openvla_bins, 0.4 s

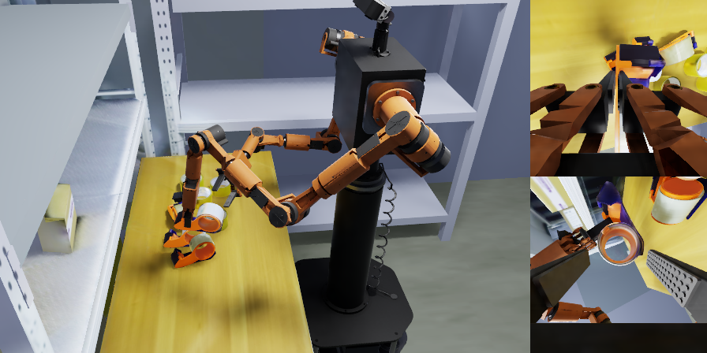R -150 74 1586, -37 73 -58, 42 69 60, 73. L -246 147 1522, -17 72 67, 7 -67 74, 4. Camera 1173, 0 -83 -56

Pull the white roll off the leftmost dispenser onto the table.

136 148 101 128 126 129 255 128 128 128 128 128 128 0
